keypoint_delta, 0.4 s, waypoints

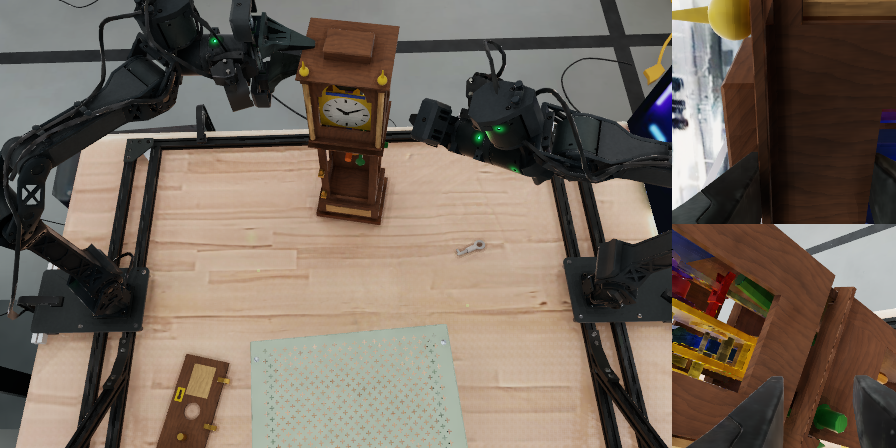R 104 674 470, -65 45 61, 68 70 21, 23. L -62 578 522, 100 -1 -4, 1 100 0, 34. Camera 1009, -3 91 41, 100 4 0

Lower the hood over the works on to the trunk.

R500500500 L500510500500468501501536500
